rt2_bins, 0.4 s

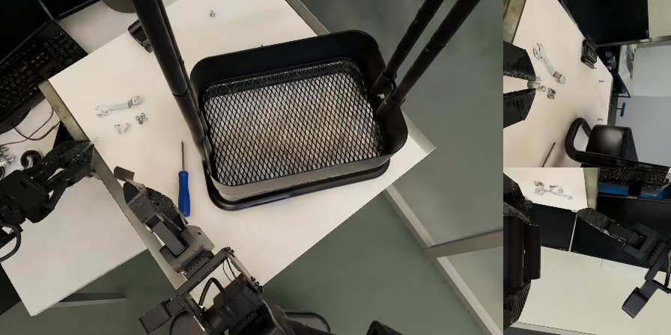R 391 191 152, 74 67 -1, -13 15 98, 70. L 484 320 57, 78 -53 -33, -56 -83 1, 12. Camera 226 -4 806, 29 1 -96, 2 -100 0

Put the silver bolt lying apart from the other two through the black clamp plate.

0 134 133 128 128 128 128 96 116 124 139 123 120 121 255
